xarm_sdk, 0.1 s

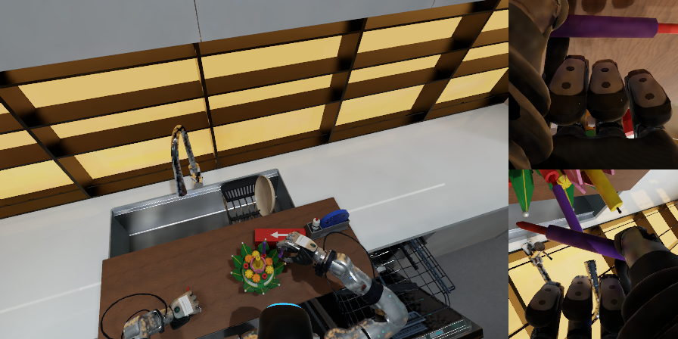R 247 -9 247, -25 79 -56, -70 -54 -46, 10, tips 15 -94 140, 11 -114 138, 12 -90 92, 28 -90 92, 44 -95 87. L 127 281 46, 8 5 -100, 50 -86 0, 11, tips -5 101 132, -7 122 131, 0 97 84, 14 99 85, 28 102 82. Camera -56 61 1038, 63 1 -78, 1 -100 -1
right.set_servo_cartesian([246.5, -9.1, 247.3, -140.5, 44.0, -22.6])
right.set_gripper_position(94)
right.move_thumb(15.0, -94.4, 140.4)
right.move_index(11.3, -114.4, 137.8)
right.move_middle(11.7, -90.4, 92.2)
right.move_ring(28.1, -90.2, 92.3)
right.move_little(43.8, -94.5, 87.3)
left.set_servo_cartesian([126.9, 281.2, 45.6, -179.8, -5.2, 30.1])
left.set_gripper_position(99)
left.move_thumb(-5.4, 100.7, 131.9)
left.move_index(-7.3, 122.5, 131.2)
left.move_middle(0.2, 97.0, 84.1)
left.move_ring(13.6, 98.6, 84.7)
left.move_little(28.4, 101.7, 81.8)

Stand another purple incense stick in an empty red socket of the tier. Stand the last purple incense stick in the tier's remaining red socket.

right.set_servo_cartesian([241.8, 3.0, 246.0, -142.6, 56.0, -26.1])
right.set_gripper_position(0)
right.move_thumb(15.0, -94.3, 140.4)
left.set_servo_cartesian([127.2, 281.3, 45.9, -179.9, -5.2, 30.1])
left.set_gripper_position(0)
left.move_thumb(-5.4, 100.6, 132.0)
left.move_index(-7.3, 122.6, 131.2)
